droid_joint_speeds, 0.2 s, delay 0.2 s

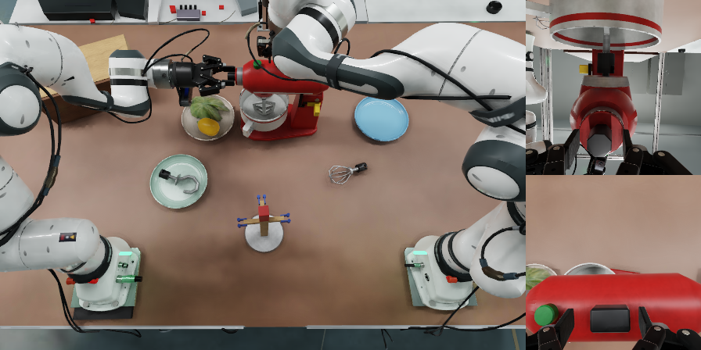R joints 53 20 -7 -85 -9 115 53, 514 -32 346, 26 -2 -97, -4 -100 1, 72. L joints 3 25 -21 -121 -95 106 -36, 520 121 270, -2 -100 -2, 100 -2 -1, 51. Camera -106 22 1058, 36 1 -93, 0 -100 -1

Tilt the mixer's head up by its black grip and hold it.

[-0.01, 0.00, 0.01, 0.00, 0.01, 0.00, -0.01, 0.23, 0.21, -0.09, 0.07, -0.11, 0.18, -0.19, -0.02, 0.43]
